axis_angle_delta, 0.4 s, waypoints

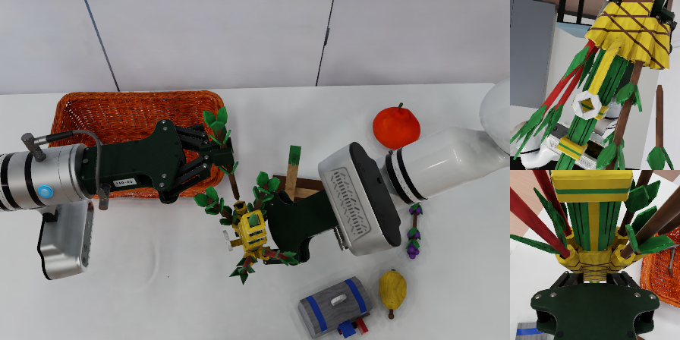R 328 -6 204, -7 76 -65, 92 31 26, 24. L 362 21 363, 9 -99 9, 99 8 -14, 6. Camera 110 -6 764, 50 -1 -87, -2 -100 0

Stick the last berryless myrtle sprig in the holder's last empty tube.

right position: 0.0 0.1 0.0; rotation: -0.16 0.98 0.15 0.5; gripper: 0.0
left position: 0.0 -0.1 -0.4; rotation: -0.99 -0.04 0.13 0.2; gripper: 0.0
